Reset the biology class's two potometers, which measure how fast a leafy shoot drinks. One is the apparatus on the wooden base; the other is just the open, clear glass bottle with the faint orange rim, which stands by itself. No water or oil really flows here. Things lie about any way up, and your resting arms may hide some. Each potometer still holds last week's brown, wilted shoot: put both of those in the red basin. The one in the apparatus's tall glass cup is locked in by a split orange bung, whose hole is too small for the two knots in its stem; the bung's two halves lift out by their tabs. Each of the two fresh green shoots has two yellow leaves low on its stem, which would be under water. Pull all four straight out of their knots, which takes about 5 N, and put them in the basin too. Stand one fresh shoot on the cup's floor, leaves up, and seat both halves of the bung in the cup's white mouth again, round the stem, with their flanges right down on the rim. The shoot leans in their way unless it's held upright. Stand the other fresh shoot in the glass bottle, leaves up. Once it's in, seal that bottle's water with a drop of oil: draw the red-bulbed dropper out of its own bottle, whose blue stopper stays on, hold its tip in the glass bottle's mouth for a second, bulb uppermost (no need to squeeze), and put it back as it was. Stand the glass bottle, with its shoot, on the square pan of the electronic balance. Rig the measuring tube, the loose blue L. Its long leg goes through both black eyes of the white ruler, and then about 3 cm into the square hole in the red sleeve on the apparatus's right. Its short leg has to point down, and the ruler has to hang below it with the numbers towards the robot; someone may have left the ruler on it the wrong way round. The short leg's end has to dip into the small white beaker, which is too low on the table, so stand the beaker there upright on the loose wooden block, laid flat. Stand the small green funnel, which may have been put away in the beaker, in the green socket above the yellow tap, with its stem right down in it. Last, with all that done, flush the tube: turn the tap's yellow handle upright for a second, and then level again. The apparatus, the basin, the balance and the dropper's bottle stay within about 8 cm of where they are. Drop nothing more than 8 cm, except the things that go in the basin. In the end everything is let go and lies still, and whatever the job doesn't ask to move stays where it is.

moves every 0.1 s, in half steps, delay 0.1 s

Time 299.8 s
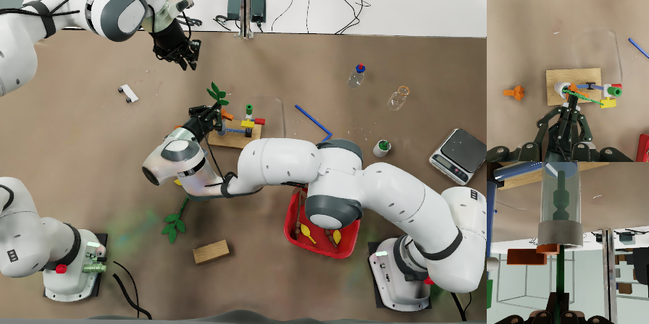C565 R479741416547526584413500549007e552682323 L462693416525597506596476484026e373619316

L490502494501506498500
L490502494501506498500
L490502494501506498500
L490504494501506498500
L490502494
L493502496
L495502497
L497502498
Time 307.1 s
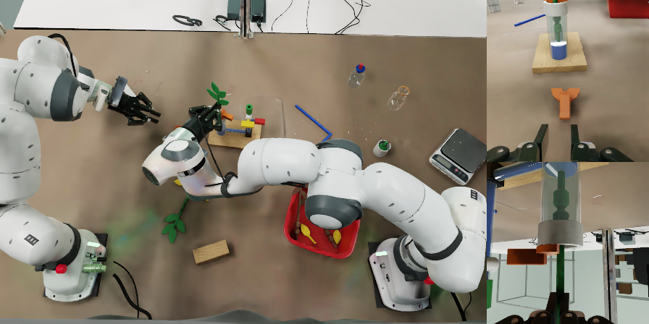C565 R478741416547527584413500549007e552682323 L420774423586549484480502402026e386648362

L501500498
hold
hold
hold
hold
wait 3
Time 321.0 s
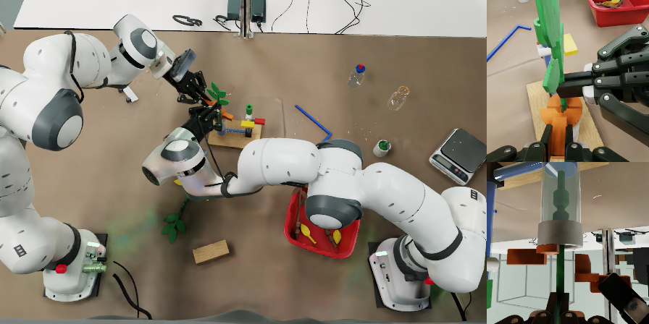C565 R478741416547527584413500549007e552682323 L470747421564571470457501410016e396636343

L510504488
L510504488
L512502489
L509502489
L505502492
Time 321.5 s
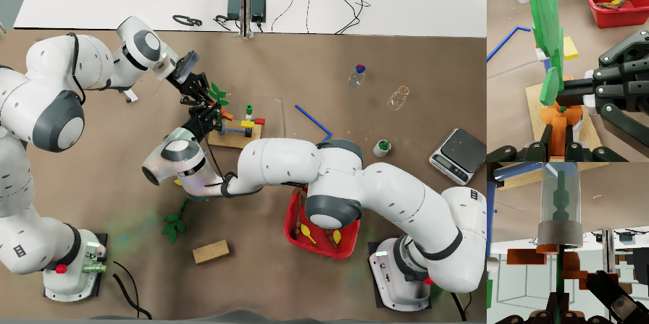C565 R479741416547527584413500549007e552682323 L472747420564571470457501410016e397636343

L503502492
L503502492
L502502494
L502500494
L500500496
L499498497
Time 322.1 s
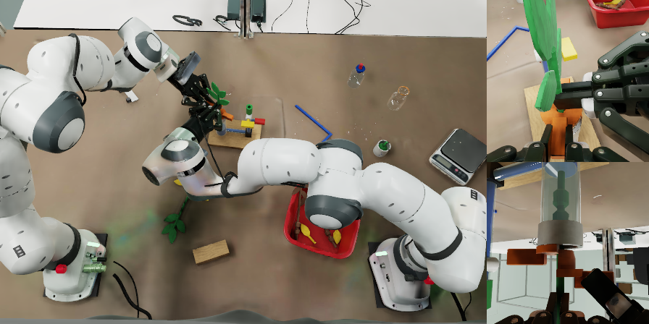C565 R479741416547526584413500549007e552683323 L473748419564571470457501410016e397636342

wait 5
L499498497
L499498497
L499502497
L498506499
L498510499
L498512499
L498516499
L497520501
L499524502
L499528502
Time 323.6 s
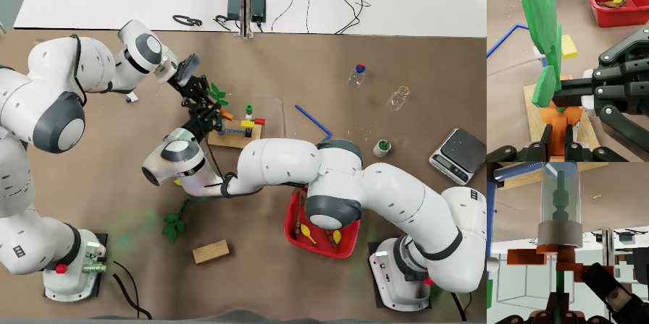C565 R478741416547526584413500549007e552683323 L473749419564571471458500409016e398636342

L499526502
L498528503504504498490
L500528504504506498490
L500524504504506498490
L498524503503506499490
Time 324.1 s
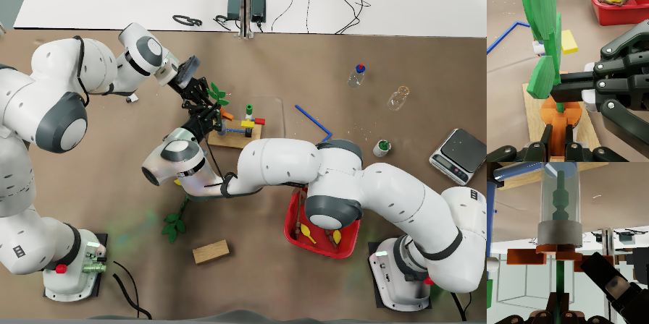C565 R478741416547526584413500549007e552683323 L473751419565571471459500409016e398637343

L498524503503506499490
L498524503
L498524503
L498524503
L498524503503506499490
L498524503
L498522503
L499522502
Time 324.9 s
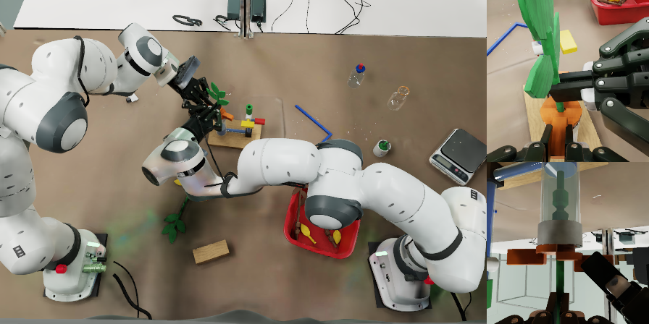C565 R478741416547526584413500549007e552683323 L473751419565570471458501409016e398637343

L499522502
L499522502
L499522502
L499522502
L499518502
L499512502
L499508502
L502502501
L502498501
L502492501
L506492499
L508492498
L508494498
L507496497
L503496499
L500496500
L499500502
L496504502
L496508502
L499512502
L499512502
L501514503
L501510503
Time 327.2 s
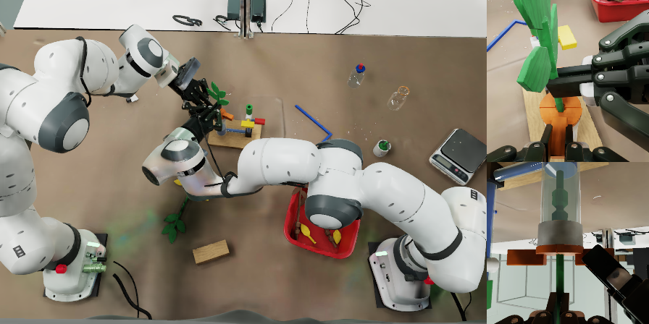C565 R478741416547527584413500549007e552683323 L472753419564571471458501409016e399638343

L501510503
L501510503
L501510503
L501510503
L499510502
L499510502
L499510502
L499510502
L499510502
L499510502
L499510502
L499510502
R499500497500500500515 L499510502500502500514
R499500497500500500515 L499510502500502500510
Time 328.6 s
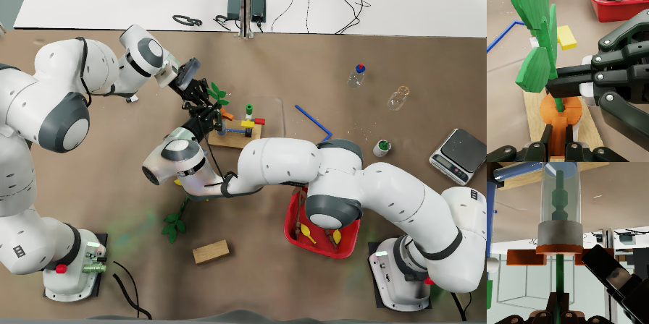C565 R479741416547527584413500549007e552683323 L472753419564571471457502410016e399638344

R499500497500500500514 L499510502499502502510
R499500497500500500505 L500504504
L501490510
L500482512
L500480512
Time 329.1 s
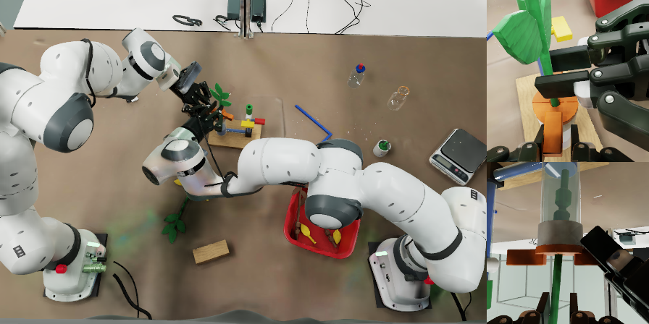C565 R479741416547527584413500549022e552683323 L472757418563571470456500410026e400639345

L500480512
L500480512
L500480512
L500480512
L499482509
L497484508
L498486503
L497488501
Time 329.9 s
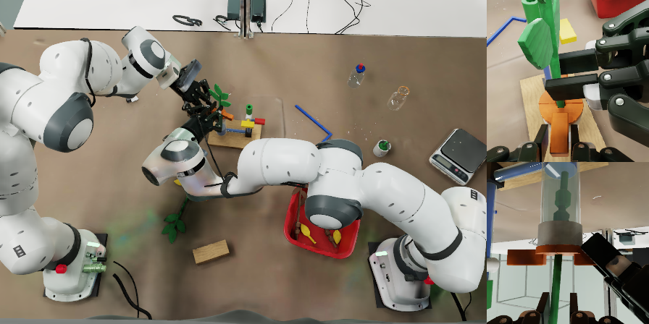C565 R478741416547527584413500549022e552683323 L473756419564571470456501410026e400639345

R487492475 L478468508
R473484449 L459448516
R475484450 L458448513
R470480436 L450436511
R469482430498504503500 L448432507
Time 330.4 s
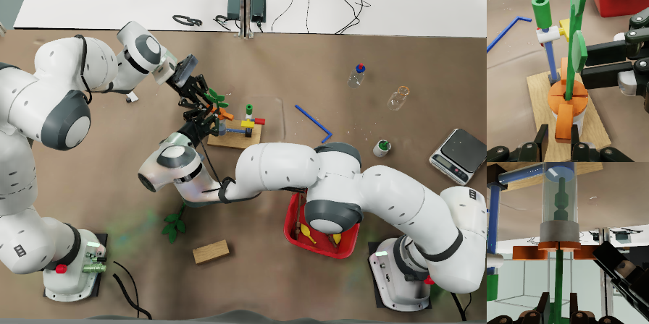C565 R475739411546526585412499547022e551683320 L469753423564572472457503410026e398638345

R474486441498506503500 L453436503
R488498440499510516500 L467450496
R505510441499516531500 L480466490493500500500
R518518443502520542500 L488478485493500500500
R527514444502522549500 L492484483493500503500
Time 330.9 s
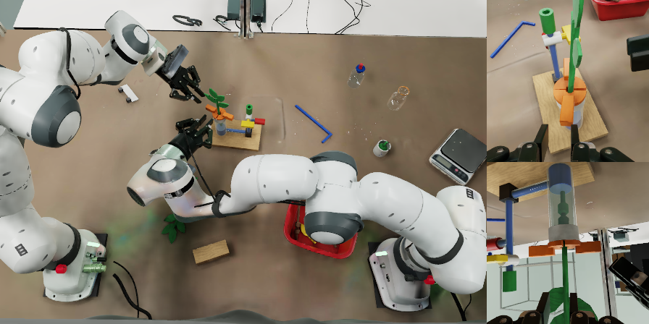C565 R471738399546529584414491550022e550682315 L464746426565571472457504410026e395636344

R535508442504522550500 L491484485493500503500
R539506439503522552500 L491484485493498503500
R540508442503522552500 L491484485493498503500
R538512444504522553500 L491484485494500501500
R536514447503522552500 L491484485494500501500
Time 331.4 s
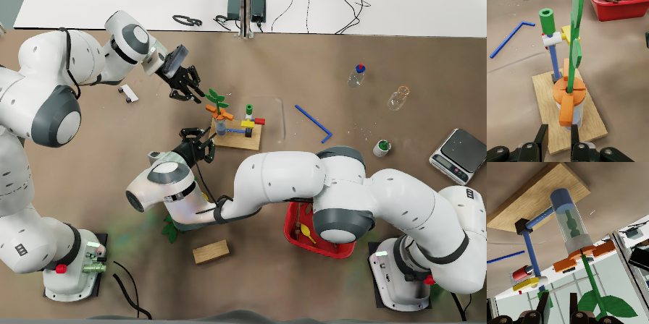C565 R474740388546540579429464560022e553673314 L464746426565571472457504410026e395636344

R534516448503522552500 L491484485494500501500
R529514447503522552500 L493484486494500501500
R527514446503524552500 L493484486494500501500
R525512447501526550500 L493484486494500501500
R524512449502526549500 L493484486494500501500
